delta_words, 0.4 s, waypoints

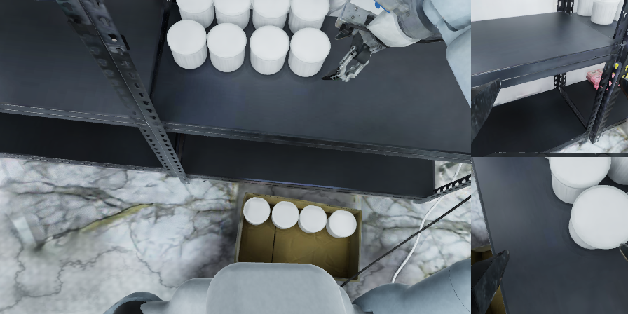R 199 739 442, -45 88 17, 34 0 94, 101. L -531 787 207, 48 26 84, 87 -3 -49, 101. Camera 887, 0 96 29, 100 0 0

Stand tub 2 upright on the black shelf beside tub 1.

R right 9 up 29 near 43 tipaway 2 tipleft 5 open 1
